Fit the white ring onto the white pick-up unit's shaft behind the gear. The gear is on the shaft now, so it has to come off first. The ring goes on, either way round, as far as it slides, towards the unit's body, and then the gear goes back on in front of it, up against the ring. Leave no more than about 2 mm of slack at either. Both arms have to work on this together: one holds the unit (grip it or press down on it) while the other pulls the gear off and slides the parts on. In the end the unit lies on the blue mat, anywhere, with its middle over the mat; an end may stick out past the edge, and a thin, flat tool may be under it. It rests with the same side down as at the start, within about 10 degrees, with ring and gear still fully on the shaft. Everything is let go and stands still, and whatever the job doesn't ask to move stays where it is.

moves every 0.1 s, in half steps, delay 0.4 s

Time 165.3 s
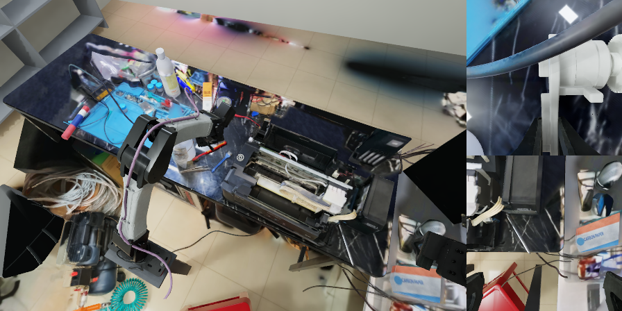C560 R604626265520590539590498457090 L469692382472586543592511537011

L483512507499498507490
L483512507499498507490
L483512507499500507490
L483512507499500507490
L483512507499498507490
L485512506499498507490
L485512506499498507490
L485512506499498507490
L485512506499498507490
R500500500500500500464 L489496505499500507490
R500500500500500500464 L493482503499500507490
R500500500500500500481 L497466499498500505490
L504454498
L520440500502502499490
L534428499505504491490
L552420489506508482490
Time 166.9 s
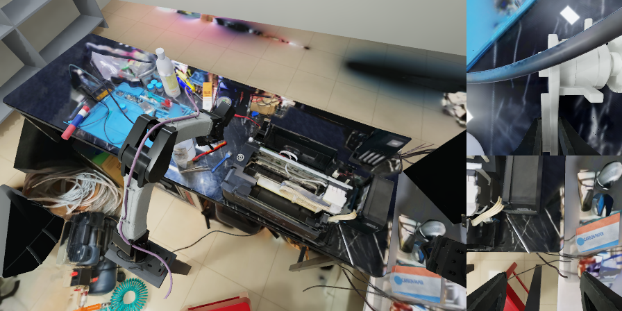C560 R604626265520590539590498457055 L468691382471586543592513538011

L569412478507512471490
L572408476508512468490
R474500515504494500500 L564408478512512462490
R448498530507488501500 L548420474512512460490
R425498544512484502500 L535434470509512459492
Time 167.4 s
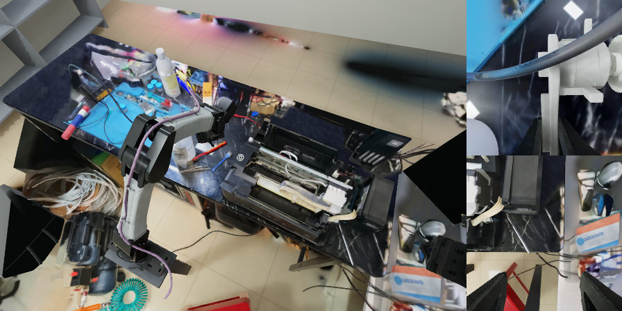C560 R604626265520590539590498457055 L470687381471587540592515536011

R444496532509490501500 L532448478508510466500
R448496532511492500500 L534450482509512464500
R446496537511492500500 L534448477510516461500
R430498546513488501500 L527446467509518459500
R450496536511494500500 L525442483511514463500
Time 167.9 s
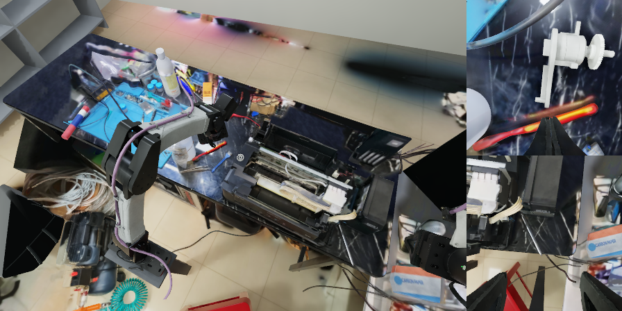C560 R595626270515589543594500466055 L476677375488590541595499530000

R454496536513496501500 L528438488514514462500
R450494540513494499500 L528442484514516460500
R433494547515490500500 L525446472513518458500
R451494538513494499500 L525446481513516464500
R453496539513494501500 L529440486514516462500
